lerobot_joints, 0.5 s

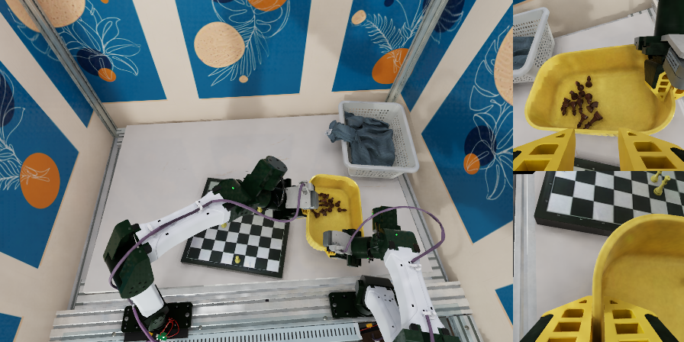R joints -10 45 28 -62 -47 -93, 142 -209 103, 26 70 -67, 96 -15 21, 5. L joints -56 99 85 -26 21 36, 224 -134 234, 10 -80 -59, -96 8 -27, 26. Camera -138 4 954, 55 -1 -83, -5 -100 -2
{"right_j1.pos": -10.1, "right_j2.pos": 45.4, "right_j3.pos": 28.0, "right_j4.pos": -62.1, "right_j5.pos": -47.3, "right_j6.pos": -93.0, "right_grip.pos": 5, "left_j1.pos": -56.2, "left_j2.pos": 98.7, "left_j3.pos": 85.4, "left_j4.pos": -25.9, "left_j5.pos": 21.2, "left_j6.pos": 36.4, "left_grip.pos": 28}

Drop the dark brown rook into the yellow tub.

{"right_j1.pos": -10.5, "right_j2.pos": 45.6, "right_j3.pos": 24.6, "right_j4.pos": -58.3, "right_j5.pos": -47.2, "right_j6.pos": -93.6, "right_grip.pos": 0, "left_j1.pos": -56.2, "left_j2.pos": 98.8, "left_j3.pos": 85.2, "left_j4.pos": -26.1, "left_j5.pos": 21.2, "left_j6.pos": 36.6, "left_grip.pos": 29}
